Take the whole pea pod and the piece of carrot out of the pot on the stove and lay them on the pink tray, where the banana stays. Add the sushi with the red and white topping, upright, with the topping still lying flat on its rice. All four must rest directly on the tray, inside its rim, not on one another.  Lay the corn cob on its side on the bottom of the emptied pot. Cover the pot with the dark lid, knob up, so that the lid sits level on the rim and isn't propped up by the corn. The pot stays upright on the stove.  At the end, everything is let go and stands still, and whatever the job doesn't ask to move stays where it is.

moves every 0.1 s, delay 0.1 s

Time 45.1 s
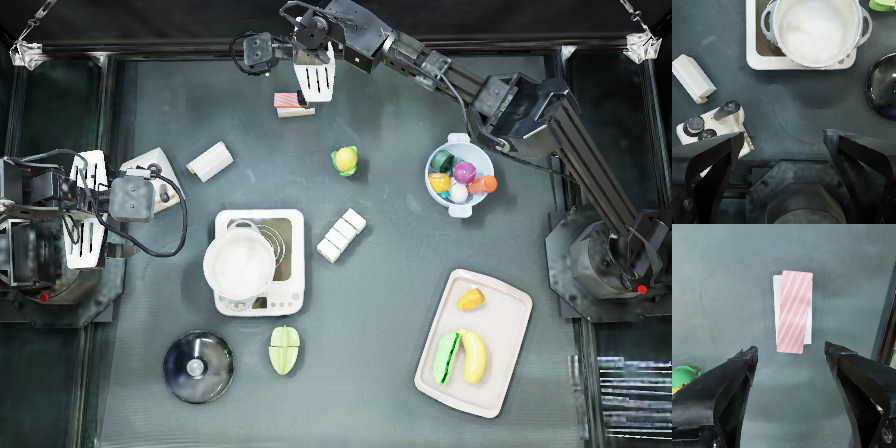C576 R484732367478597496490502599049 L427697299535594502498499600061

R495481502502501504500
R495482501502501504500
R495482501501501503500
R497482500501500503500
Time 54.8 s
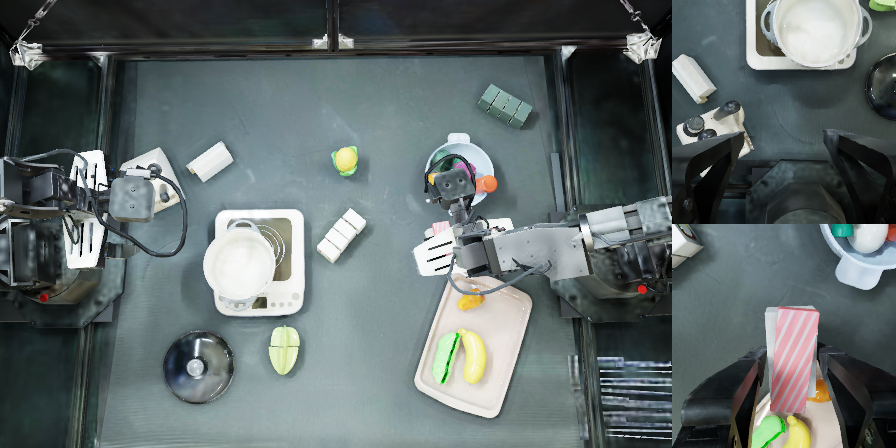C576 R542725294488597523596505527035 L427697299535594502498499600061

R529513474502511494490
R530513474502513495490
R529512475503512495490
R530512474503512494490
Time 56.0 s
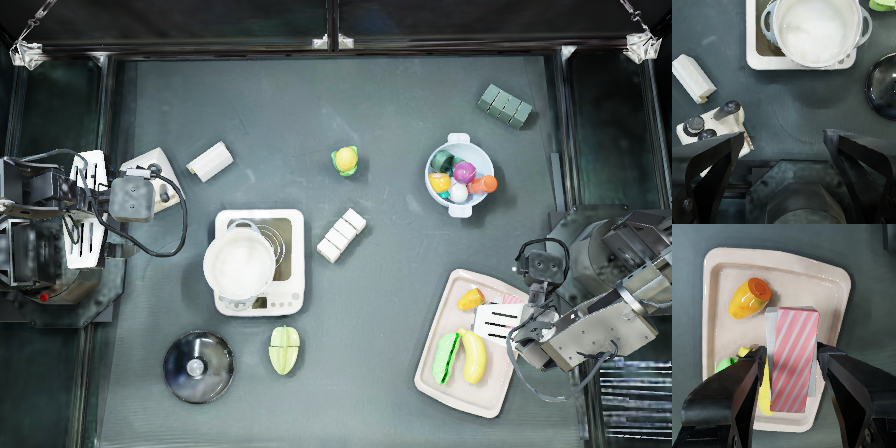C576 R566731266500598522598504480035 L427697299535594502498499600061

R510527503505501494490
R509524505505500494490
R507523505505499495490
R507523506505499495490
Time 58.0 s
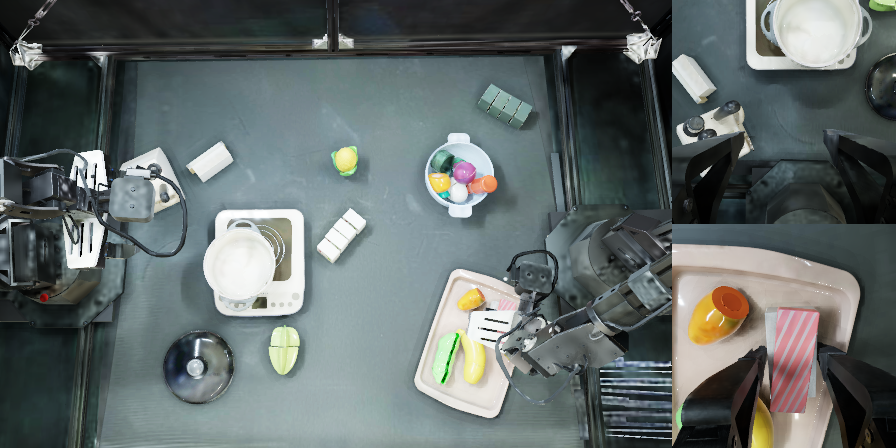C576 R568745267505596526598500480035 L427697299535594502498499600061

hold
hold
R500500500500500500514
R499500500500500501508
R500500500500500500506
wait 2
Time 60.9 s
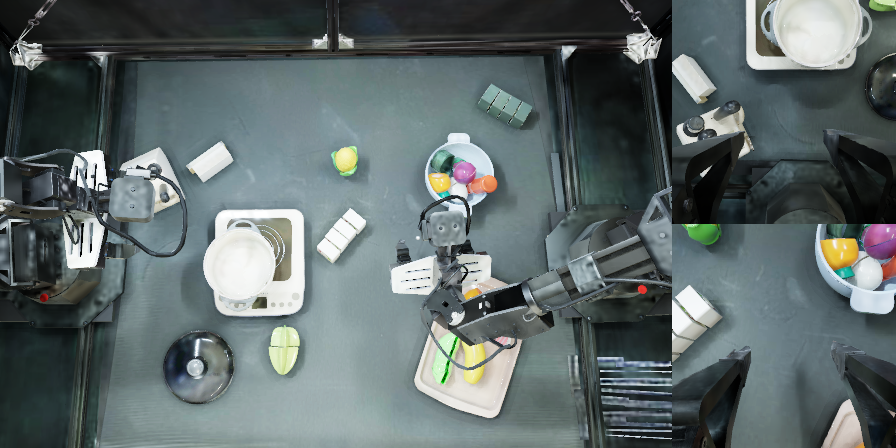C576 R532729301487573568599505514060 L427697299535594502498499600061

R470494526510493502500
R466494531511493502500
R473494523508495503500
R473493522508494503500
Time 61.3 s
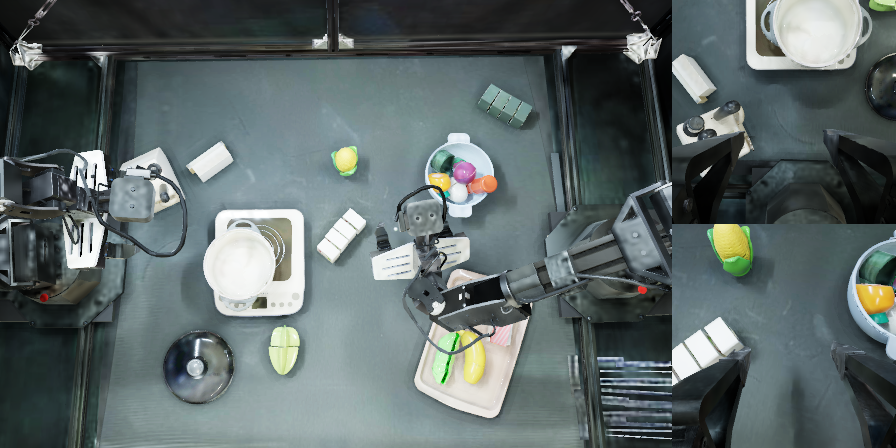C576 R524728309482564574598503521060 L427697299535594502498499600061

R471493524509493502500
R470493525510494502500
R473493524509495503500
R481494515505496503500
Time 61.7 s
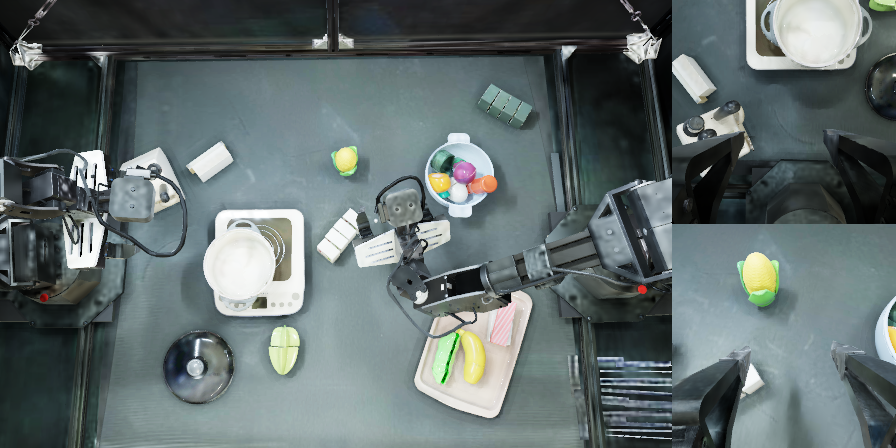C576 R517728316476557579596501528060 L427697299535594502498499600061

R484494512504497503500
R484493511504498503500
R484494511504498503500
R486494510503498503500
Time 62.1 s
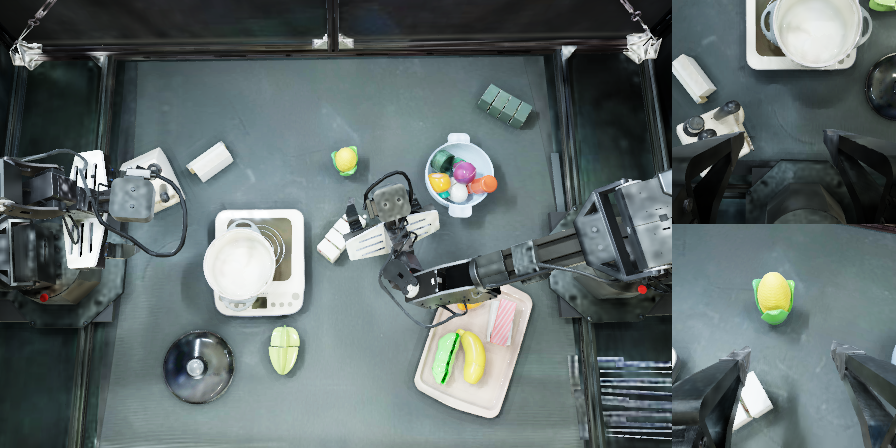C576 R512728321472551581594499533060 L427697299535594502498499600061

R487493509502498503500
R488493509502499503500
R489493509503499503500
R489494508503499503500
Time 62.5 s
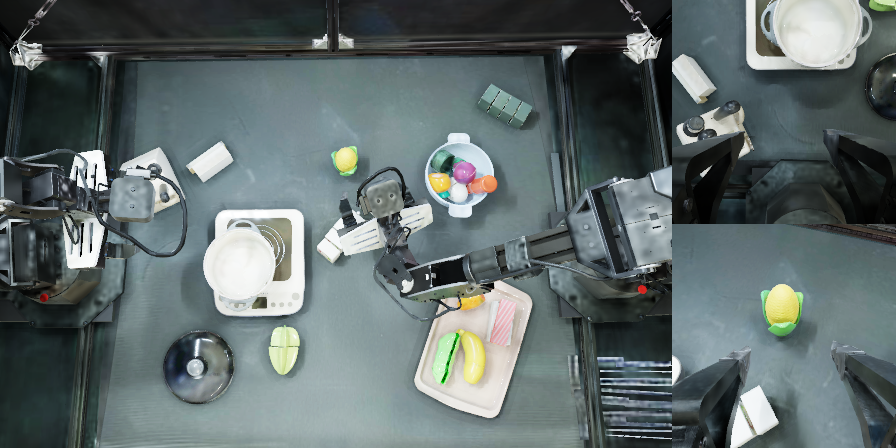C576 R509727323470549582594498535060 L427697299535594502498499600061

R490494507502499503500
R492494505501500503500
R494493503500500503500
R494493502500500503500
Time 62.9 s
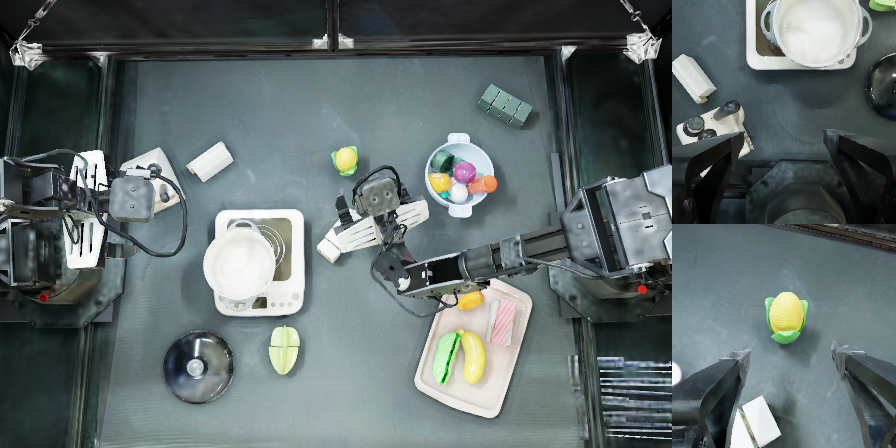C576 R507727325469547583593497537060 L427697299535594502498499600061

R495494502500500503500
R495494502500501503500
R496494501
R497496501
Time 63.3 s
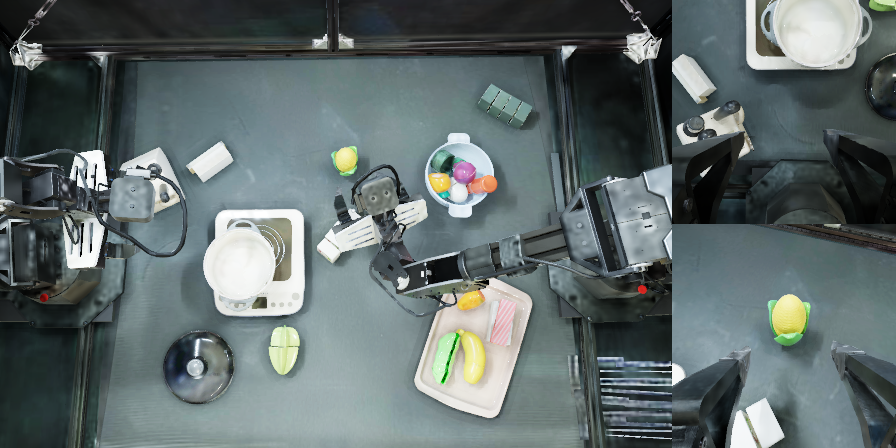C576 R506727325468547583593498537060 L427697299535594502498499600061

R499497501
R500498501
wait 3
R498509509
R496519519
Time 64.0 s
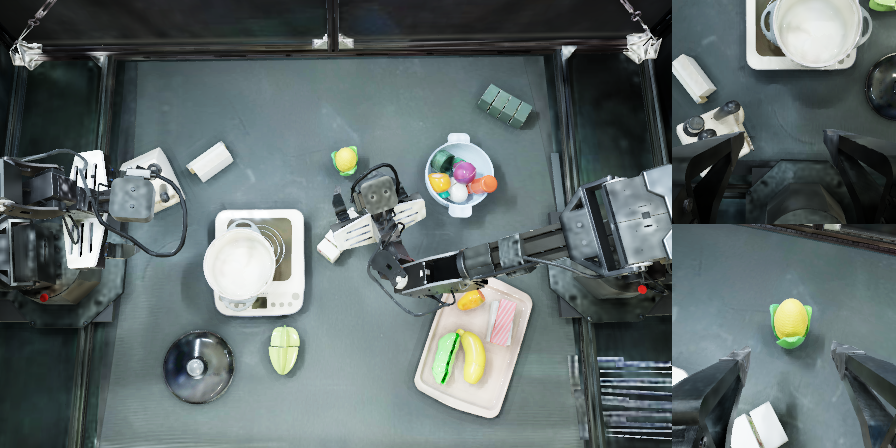C576 R506726325468546583593500536060 L427697299535594502498499600061

R496525524
R495526523
R494521519
R494518517
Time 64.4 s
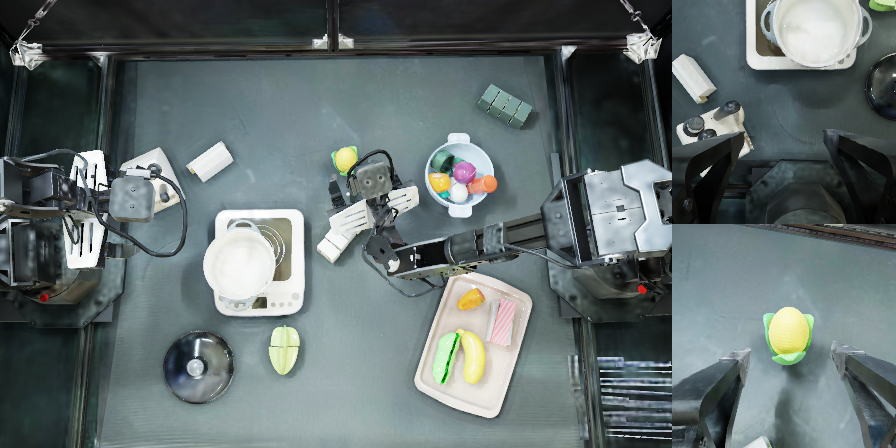C576 R504733333468546583594501535060 L427697299535594502498499600061

R494514514
R496512512
R497510509
R497509508
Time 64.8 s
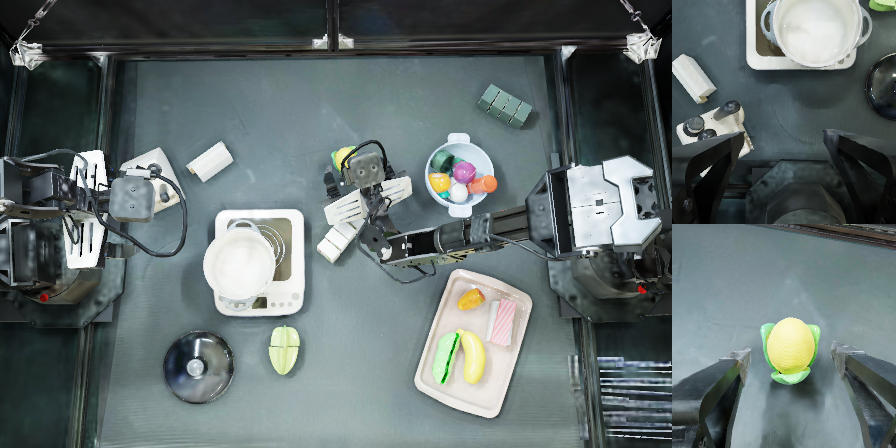C576 R502736338468546583593501536060 L427697299535594502498499600061

R498507505
R500506502
R500504500
R500504500
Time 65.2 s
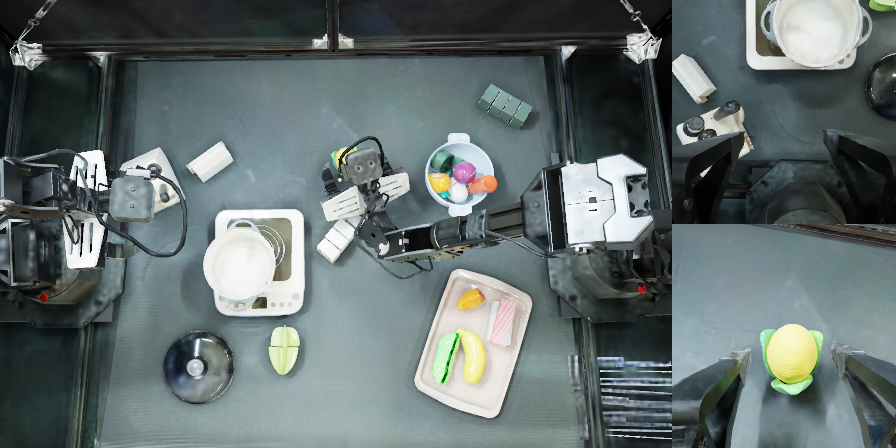C576 R501737340468546583593501536060 L427697299535594502498499600061

R500504500
R500504500
R501504500499499499460
R500502500500499499460
R501500501500500500460
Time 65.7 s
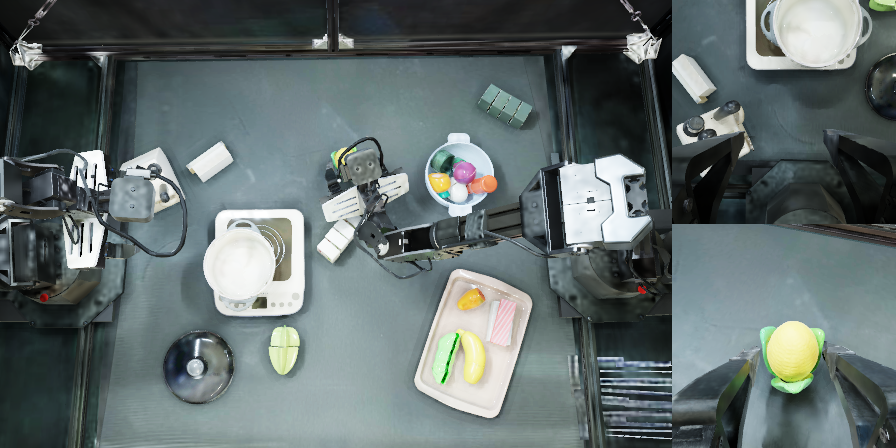C576 R501738339468546583593500536047 L427697299535594502498499600061

R502501500500500500460
R501500500500500500460
R501500500500500499460
R501488500
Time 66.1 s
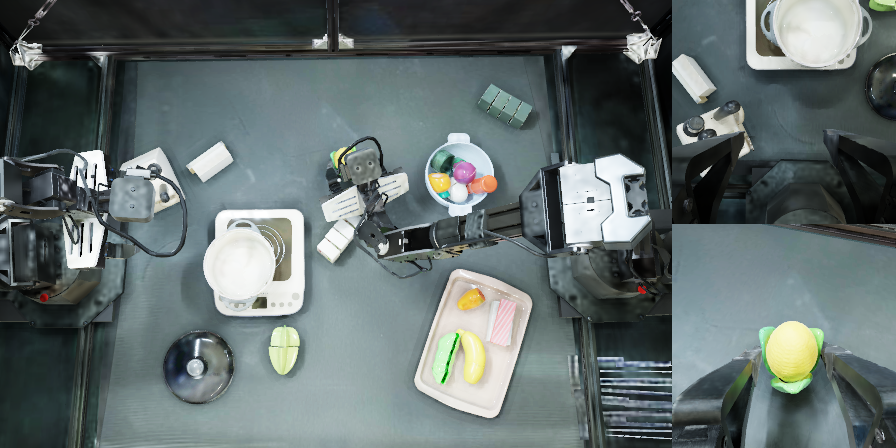C576 R501738340468546582593501536043 L427697299535594502498499600061

R501475500
R500464500
R499457500
R499469500
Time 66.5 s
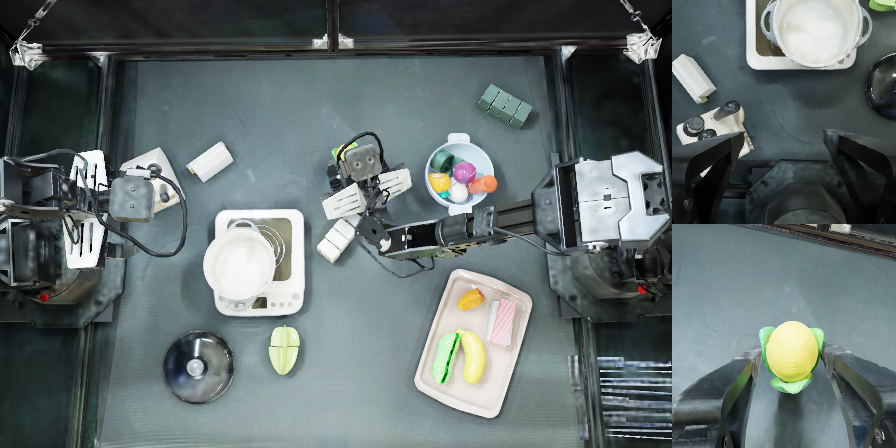C576 R502734340469547582593498537043 L427697299535594502498499600061

R497480500500500503490
R497489500
R497490500
R497490500
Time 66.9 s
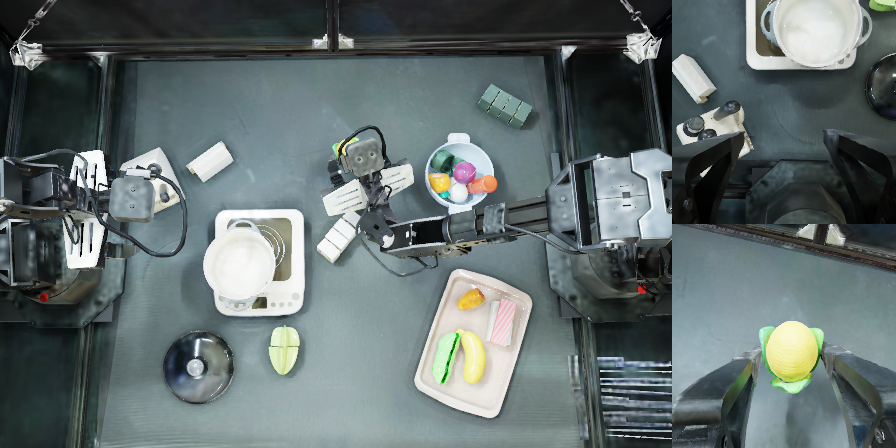C576 R502728340469547582593498536043 L427697299535594502498499600061

R497490500
R497493500
R498496500
R499498500
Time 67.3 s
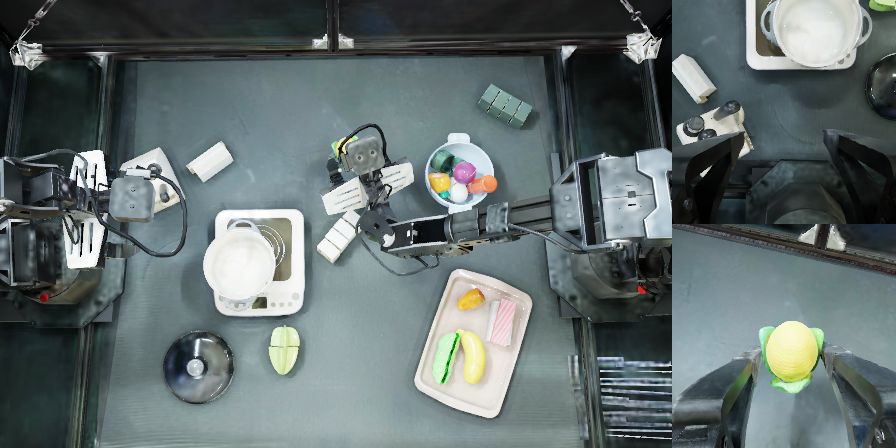C576 R502726340468547582593499536043 L427697299535594502498499600061

hold
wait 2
R495498495496504502490
R490497490492508504490
R486496484488512505490
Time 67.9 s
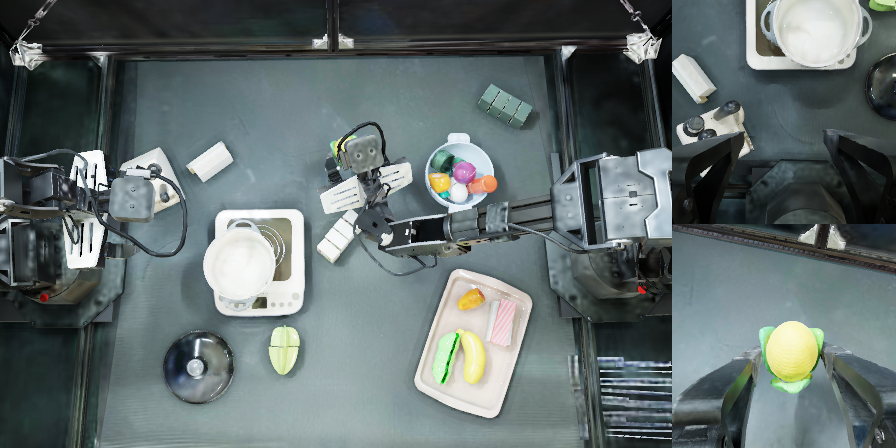C576 R501725339470549582594502533043 L427697299535594502498499600061

R483499478486513505490
R481501474484513505490
R481503473484514505490
R481502474483514505490
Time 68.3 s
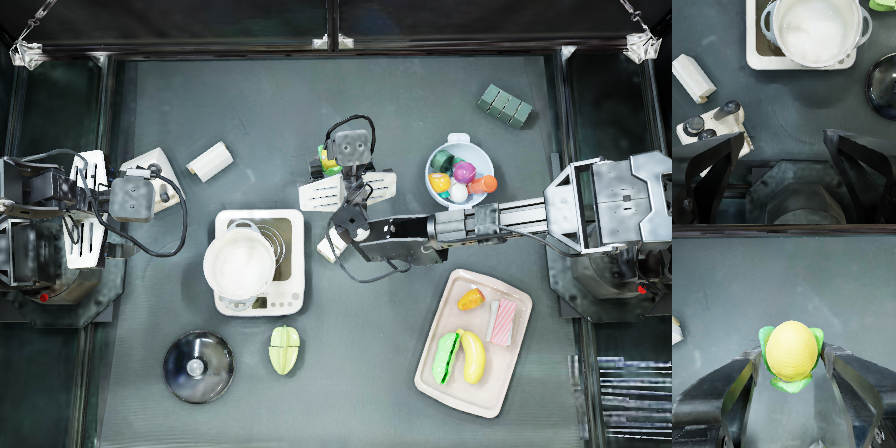C576 R495721334479560577598515516043 L427697299535594502498499600061

R480502474483514505490
R479501474483514505490
R480501474484514505490
R480499473484514505490
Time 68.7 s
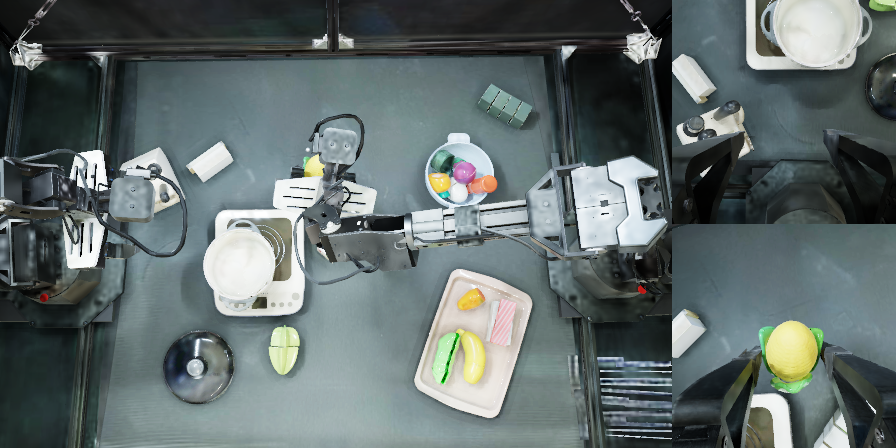C576 R489719327486572568597523496043 L427697299535594502498499600061

R479497473484514505490
R480497473483514505490
R480497473483514505490
R479496474484514506490
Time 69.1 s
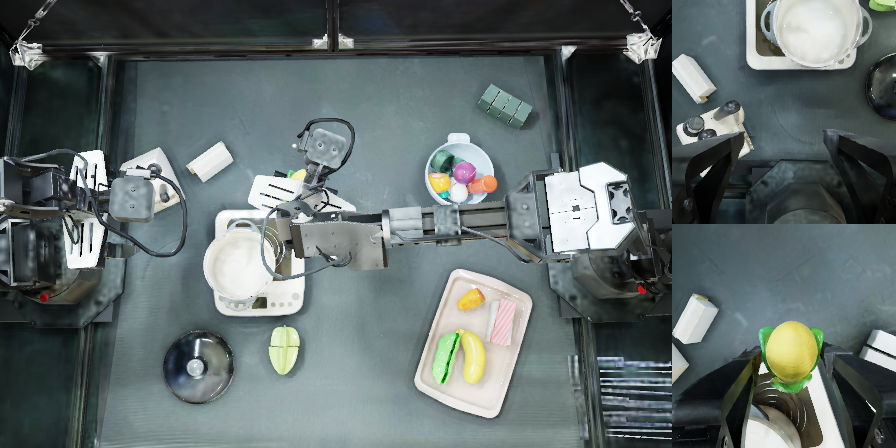C576 R483716319491583555593527474043 L427697299535594502498499600061

R480496475484515506490
R480497476484515506490
R480498477483515505490
R480499478483515505490
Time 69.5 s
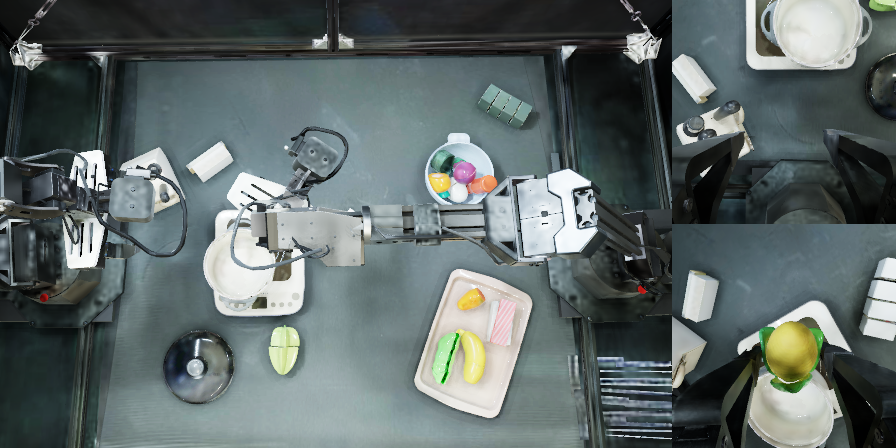C576 R475712309492593536583527450043 L427697299535594502498499600061

R480500478483515505490
R480502479484514507490
R481504478484513509490
R480506478484513510490
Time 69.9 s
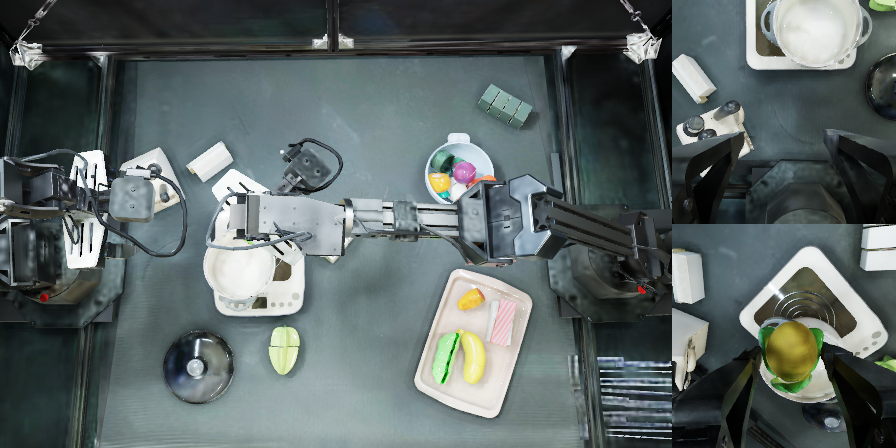C576 R470710303490597521571521433043 L427697299535594502498499600061

R479508479484513510490
R479510478484513509490
R479510478484514509490
R481517479484513506490
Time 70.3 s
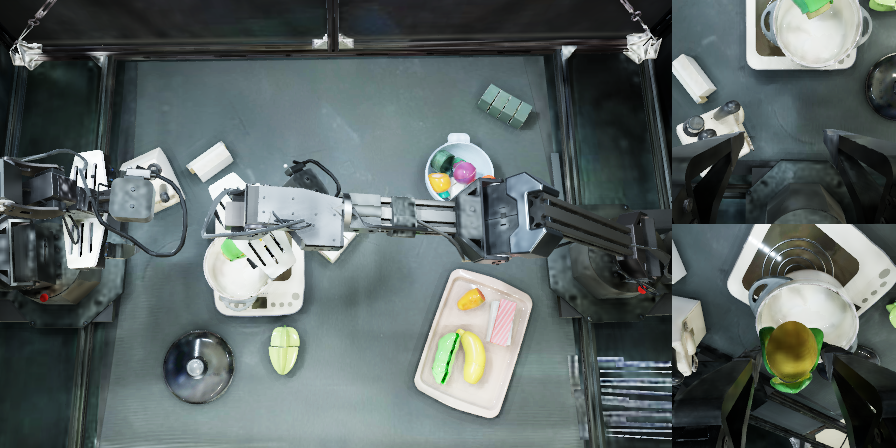C576 R462710295478598503555514417043 L427697299535594502498499600061

R484523480485511503490
R490533487490507499490
R495539492494503496490
R499530495497501496490
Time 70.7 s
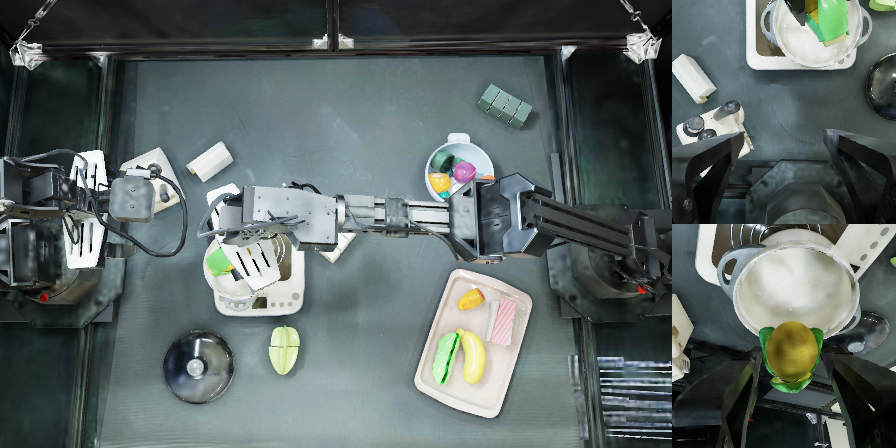C576 R457715290473596492544505411043 L427697299535594502498499600061

R501529498498501495490
R501530498499501495490
R501530498499501496490
R500521497
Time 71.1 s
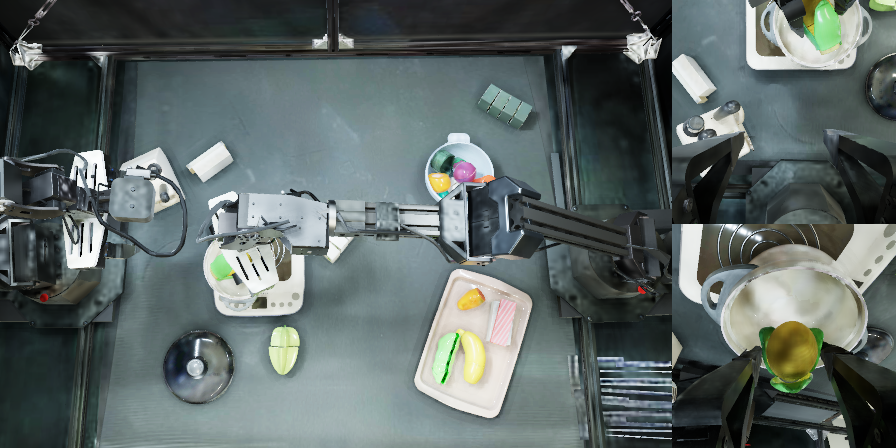C576 R457722289477597491544502410043 L427697299535594502498499600061

R501519497
R502520497
R501520497
R501517497
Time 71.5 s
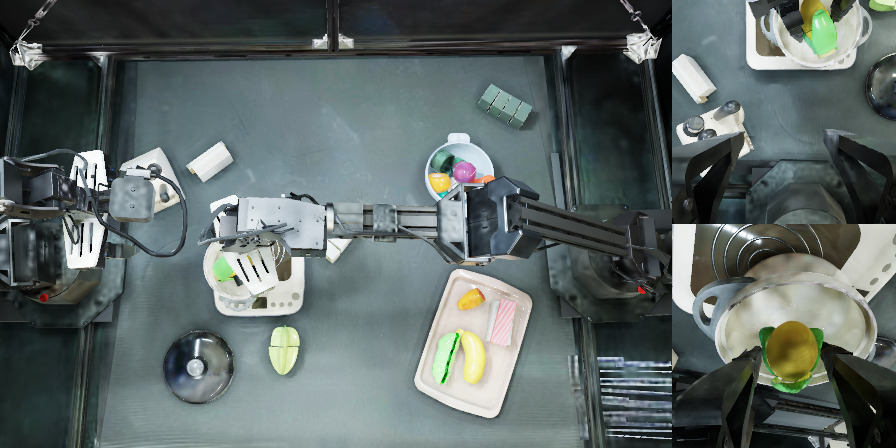C576 R457727289477597491544502410043 L427697299535594502498499600061

R502516497
R502517497
R502515497
R502512497
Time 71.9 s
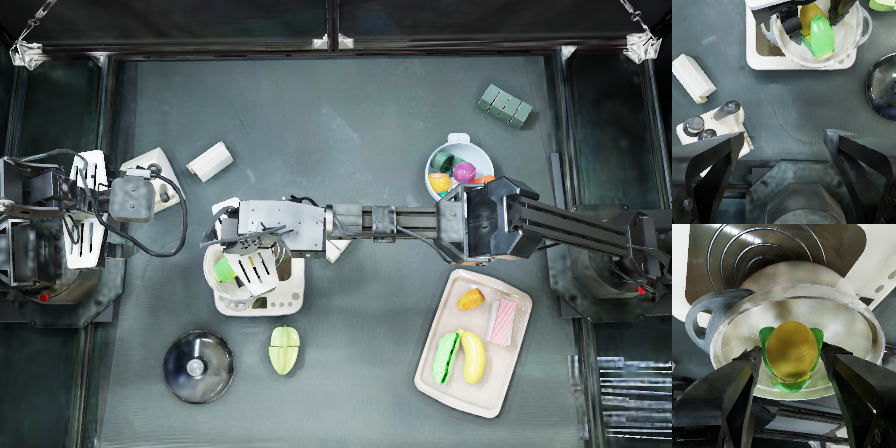C576 R457731289478597491544502410043 L427697299535594502498499600061

R501509497
R502508497
R502508497
R501508497
R502508497
R502507498
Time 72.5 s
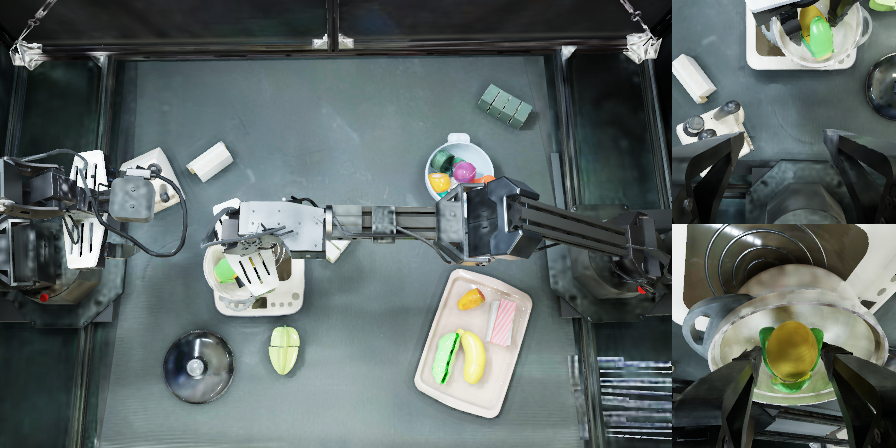C576 R457732289478597491544501410043 L427697299535594502498499600061

R501505498
R500504498
R500502498
hold
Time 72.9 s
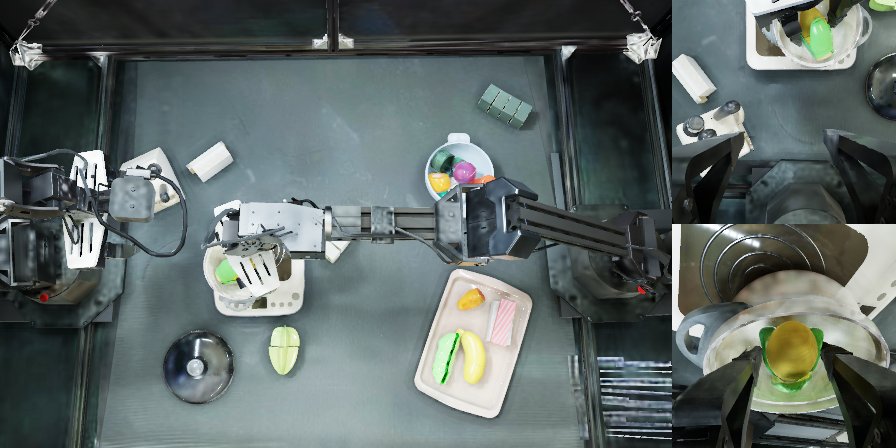C576 R457733289479597490544501410043 L427697299535594502498499600061

hold
hold
R500499500500500500514
R500499501500500500511
R500499500500500500509
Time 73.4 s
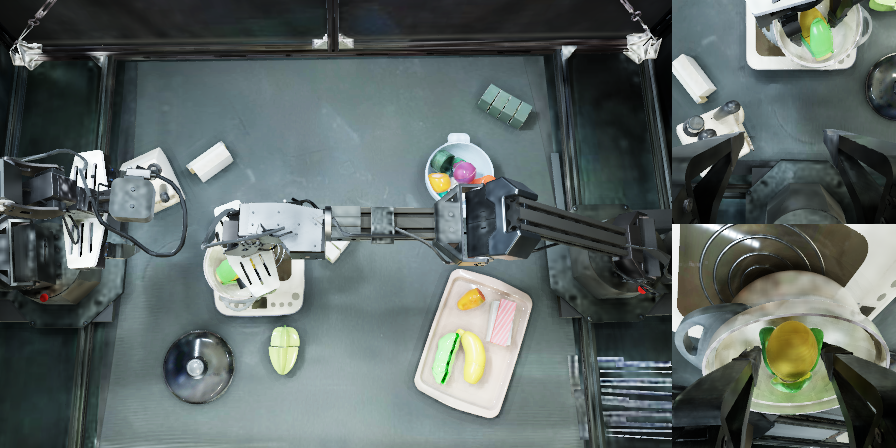C576 R457733289479597490544501410048 L427697299535594502498499600061

hold
hold
hold
R501485501
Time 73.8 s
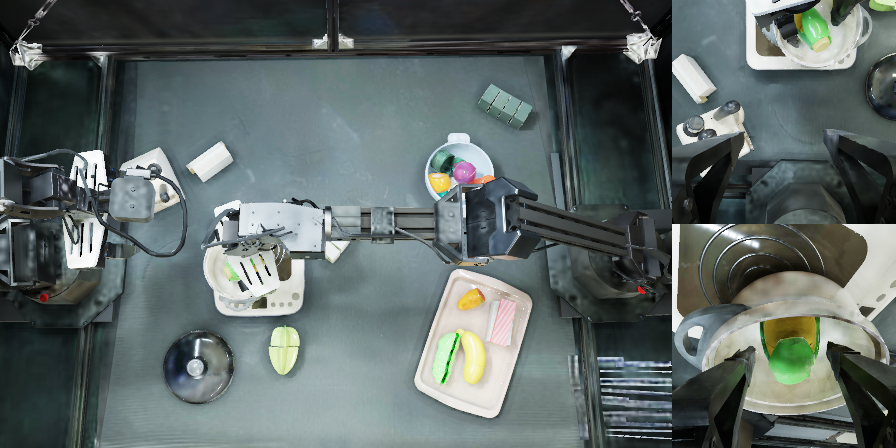C576 R457733289479597490544500410053 L427697299535594502498499600061

R502470502
R504460502
R504453502500500503500
R503457503500501504500
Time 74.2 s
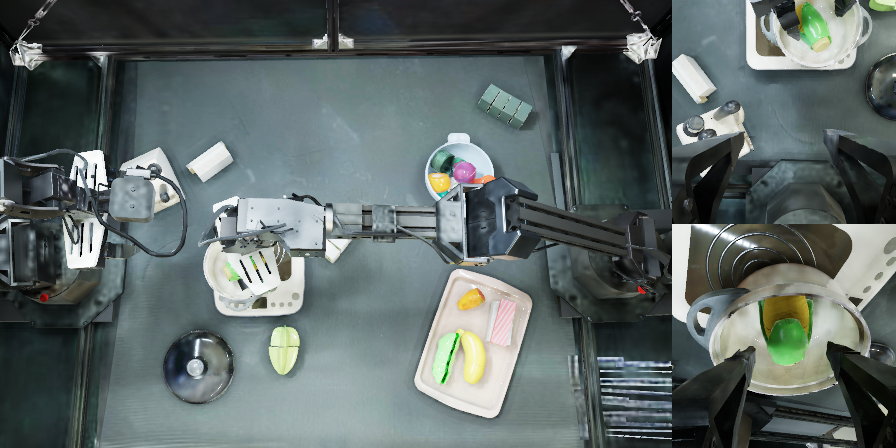C576 R459727289481598490544500410053 L427697299535594502498499600061

R513457503500500503500
R524459504500499501500
R526465504501498500500
R531475503501497500500 L501504491500500500491
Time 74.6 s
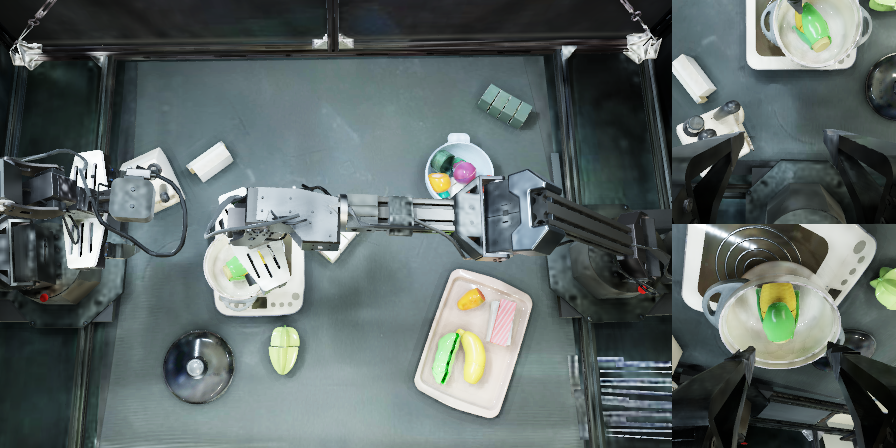C576 R463718289481598490544500410053 L427697299535594502498499600061

R537484503501497500500 L502509483500499500491
R541486502501497500500 L503513476500500501494
R543488503501497500500 L504516471501500500500
R544490503501496500500 L504519468501499500500
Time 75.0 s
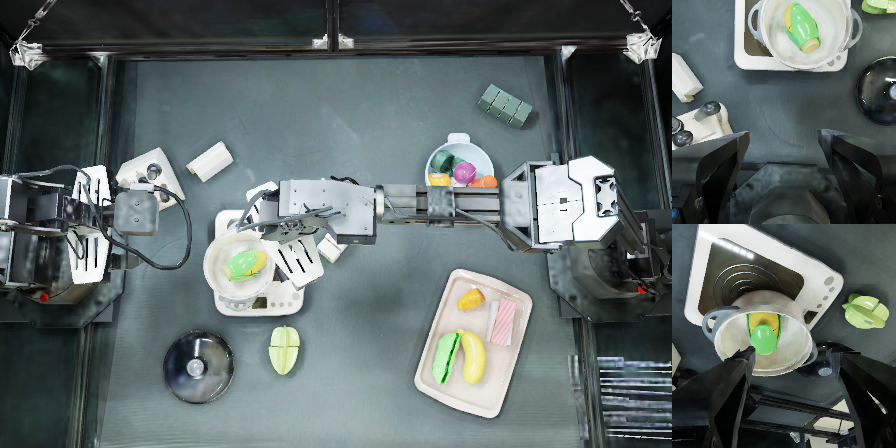C576 R474713290483598490548500412053 L428700295535594502495500600053

R544491503502496499500 L504521465
R544492503501497499500 L504522465501500501500
R544494502501497499500 L504521465501499500500
R543495503501497499500 L504521465502499500500
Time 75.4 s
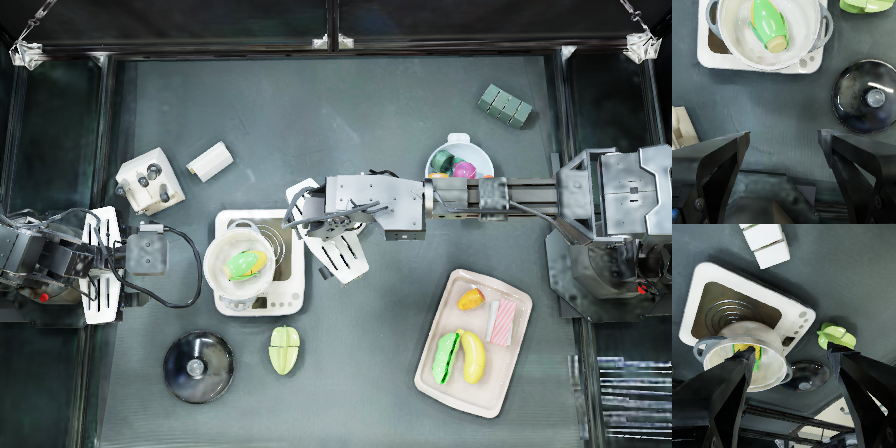C576 R491710290485599491552500414053 L430707281535594502490501600053

R543495503502496499500 L504521465502500500500
R544495502502496498500 L504521465502499500500
R544496503502496498500 L504521466
R539497503501497499500 L504521466501499499500
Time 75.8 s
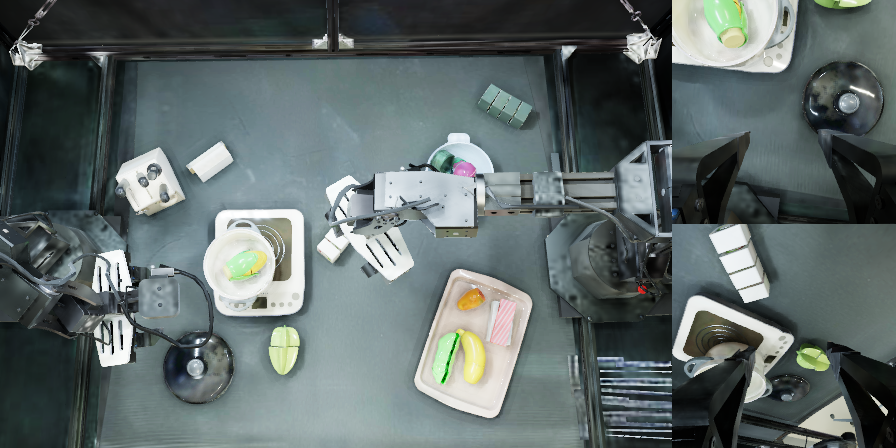C576 R504708291487599492555500417053 L432713270534594504487501599053

R532499502501498499500 L504518468
R525500503501498499500 L504514472501500499500
R521502503 L504510476
R513503502 L504504483
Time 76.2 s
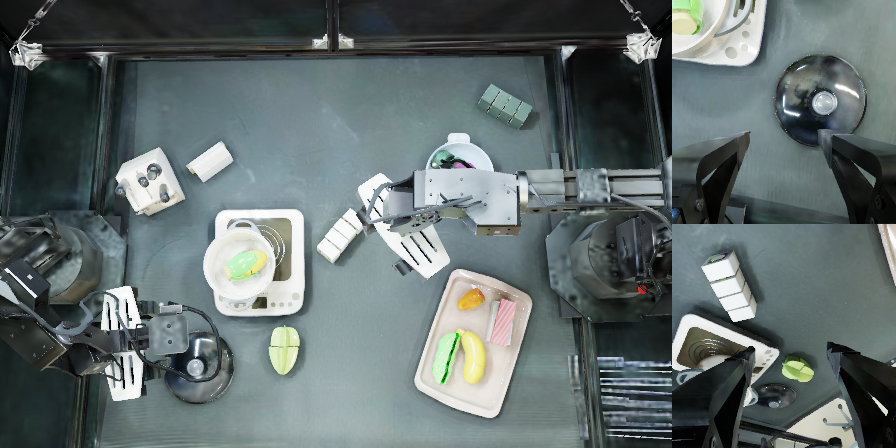C576 R516706291488599492558501418053 L433722259533594506484499599053

R507502502 L504501485499500498500
R504503502 L504501486
R503503502 L504501486
R503503502 L504500487
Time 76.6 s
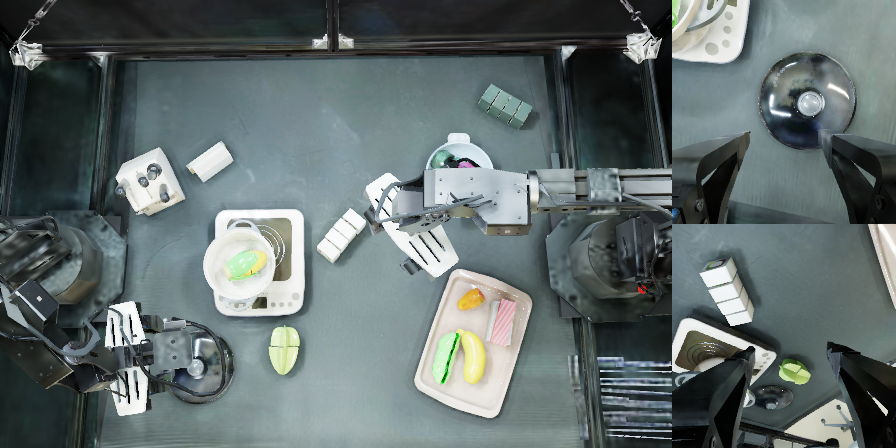C576 R518706291488599492558501419053 L433725254533594507483499599053

R503503502 L504498488499500498500
R502502502 L503499488
L503499488
L503499489
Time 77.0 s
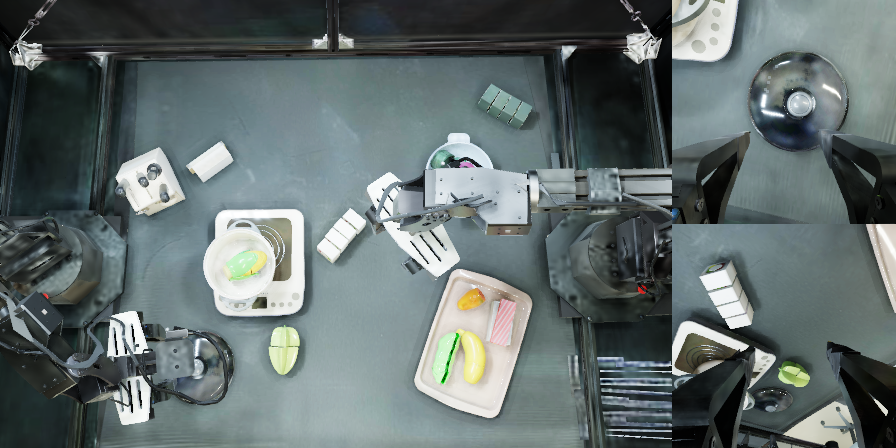C576 R519707292489599493558501419053 L434726251533594507482499598053

L503497492
L503495494
L503494495
L502495496
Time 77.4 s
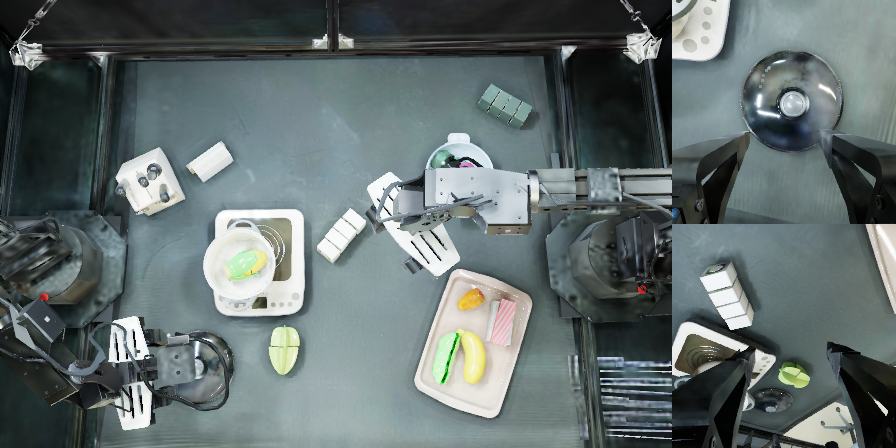C576 R519707292489599493558501419053 L434727250533594507482499598053

L502495496
L502495496
L502496497
L501497498
L501498499
hold
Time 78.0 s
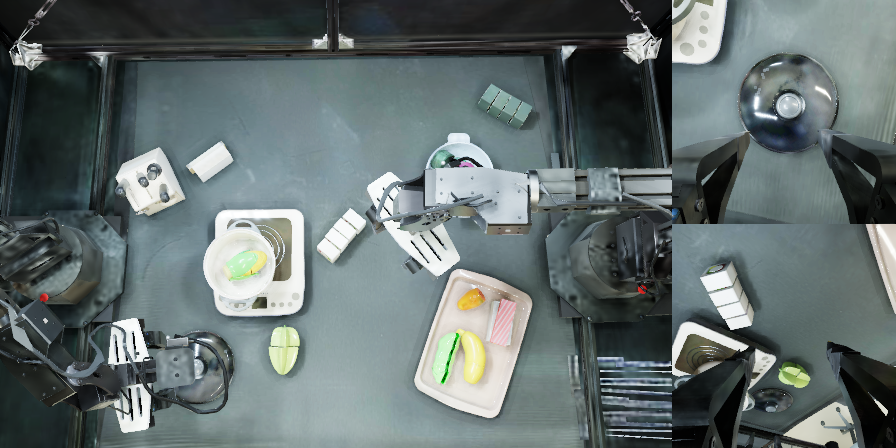C576 R519707292489599493558501419053 L435726249534594506483500599053

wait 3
L504510499
L508521498
L510528499
L510532504
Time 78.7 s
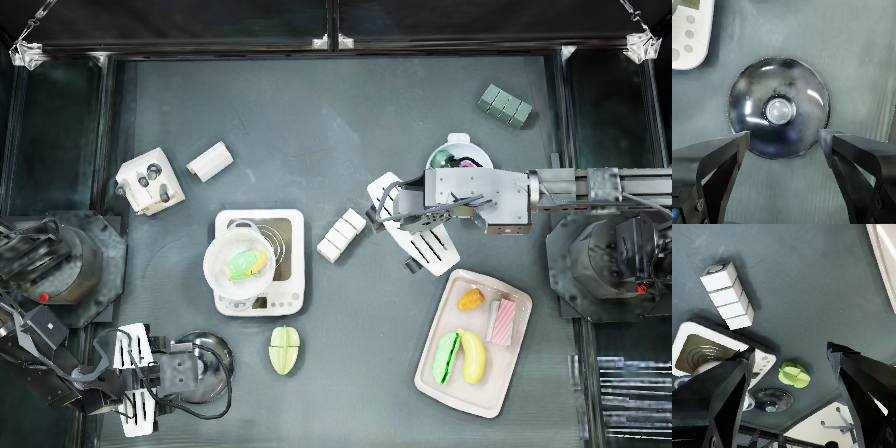C576 R519707292489599493558501419053 L437729246536593504484502599053

L507529507
L505526509
L503521509
L502519509
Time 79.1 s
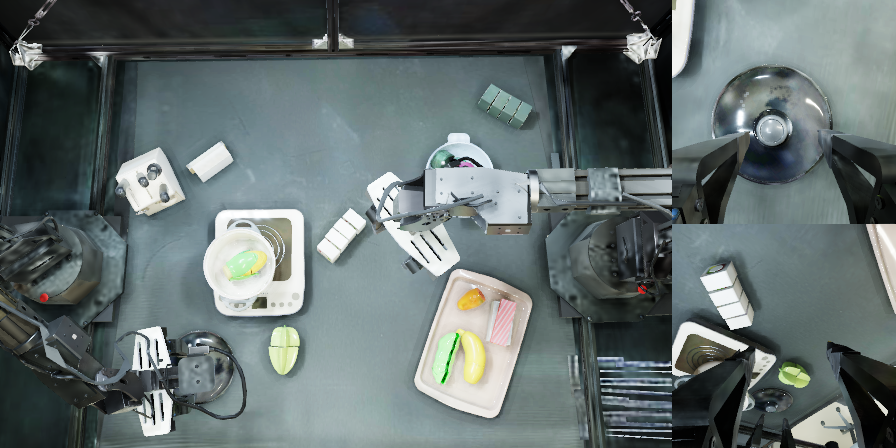C576 R519707292489599493558501419053 L440737246536593504485502599053

L501516509
L500515509502498501500
L499511510502498502500
L497508509502499502500
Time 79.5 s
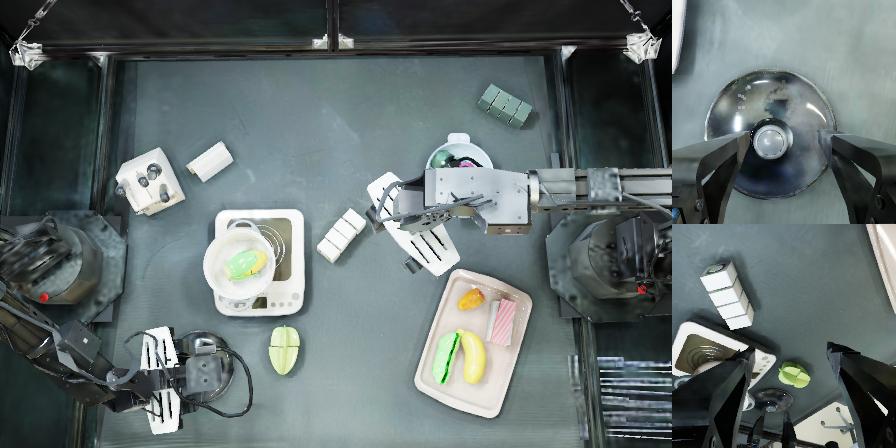C576 R519707292489599493558501419053 L442740246536593504484502599053

L497506509502499502500
L497505508
L497505508
L496506509
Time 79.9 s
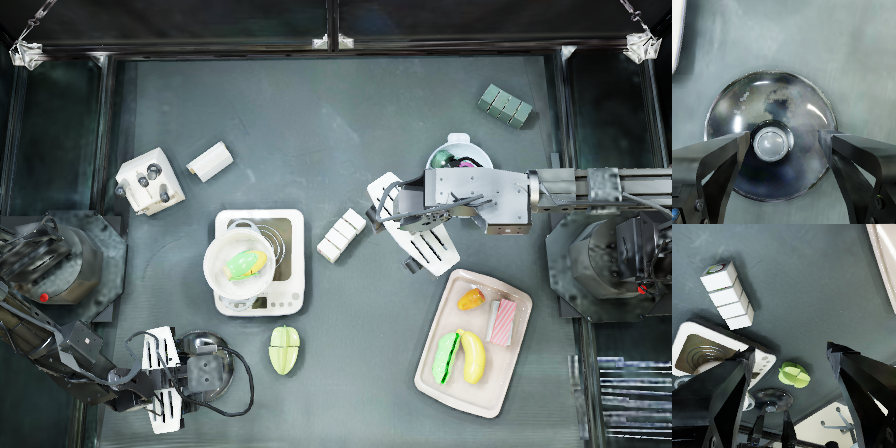C576 R519707292489599493558501419053 L442741246536593504484502599053

L497504507502499501460
L498503504501499501460
L499501502500500500462
L500501501500500500476
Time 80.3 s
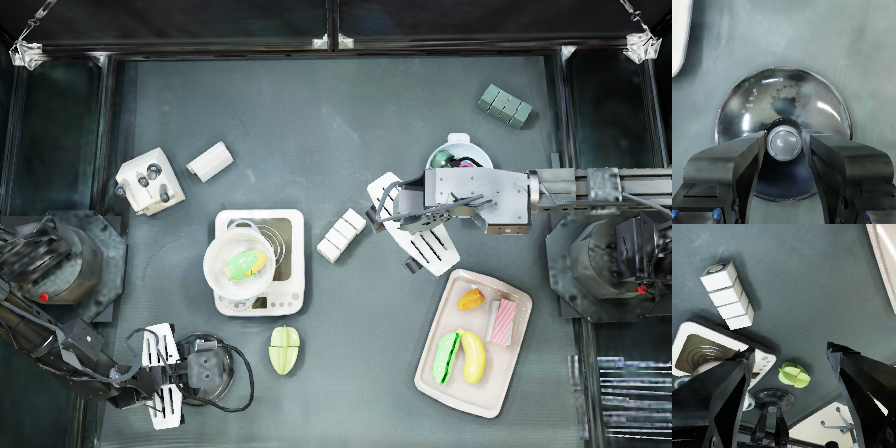C576 R519707292489599493558501419053 L441742248535594506483500599025

L499501502500499500476
L500501501500500500476
L500484501
L500467500
L501446499
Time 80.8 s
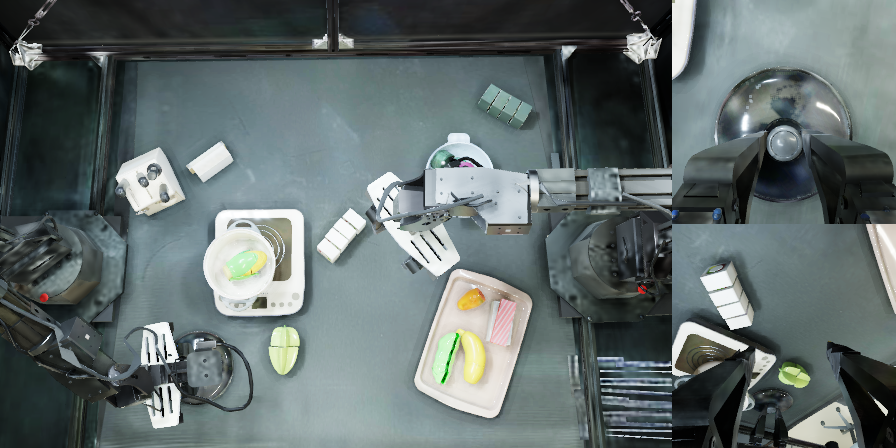C576 R519707292489599493558501419053 L441741249534594506484499599025

L503433495
L503434495
L503441495
L503462495
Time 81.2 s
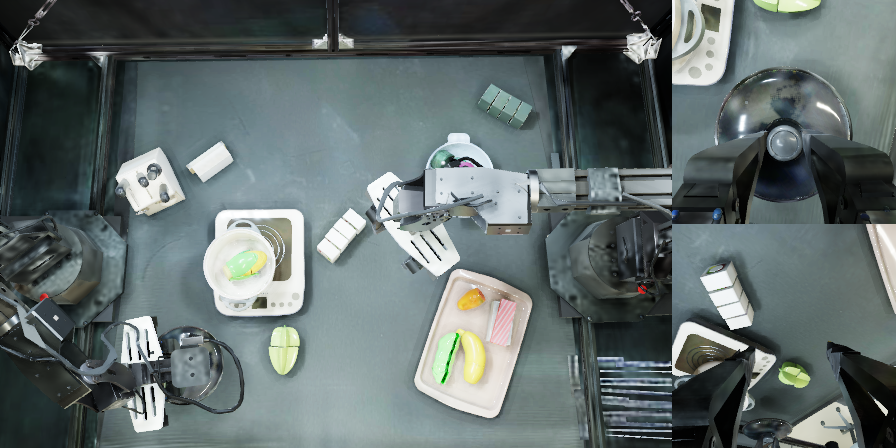C576 R519707292489599493558501419053 L440721250533594508483498599025

L503479494
L503490495
L503492495
L503492495
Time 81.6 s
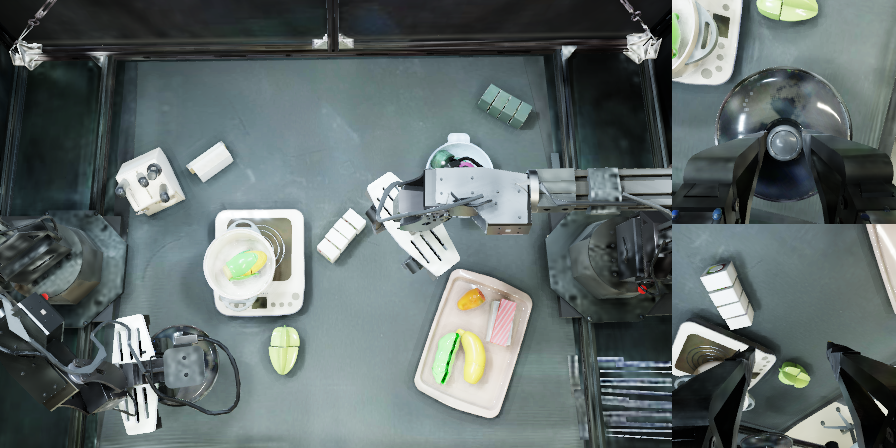C576 R519707292489599493558501419053 L440715250533594508483498598025

L503492495
L503494496
L502496497
L501498498
